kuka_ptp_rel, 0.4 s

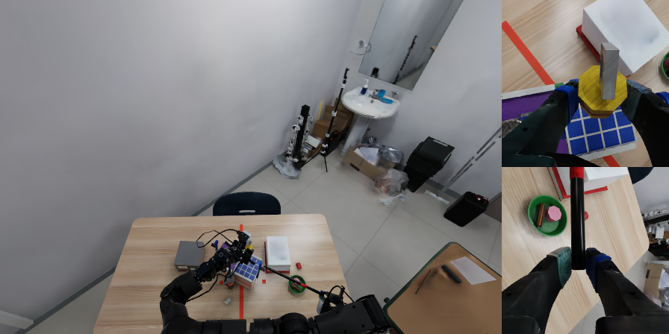R joints -33 107 -58 92 46 -36 55, 173 -341 197, 73 35 -58, 68 -35 64, 11. L joints -48 -21 58 93 -54 16 54, 360 -39 232, 49 -52 -70, -64 -76 12, 34. Camera -86 -20 1222, 70 -3 -71, -3 -100 2

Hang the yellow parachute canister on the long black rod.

R: PTP_REL {A1 0.68, A2 0.19, A3 0.81, A4 2.25, A5 -1.83, A6 -0.08, A7 -3.04}
R: GRIP(0.0)
L: PTP_REL {A1 2.91, A2 -1.03, A3 0.93, A4 1.16, A5 2.39, A6 0.86, A7 -3.69}
L: GRIP(0.0)
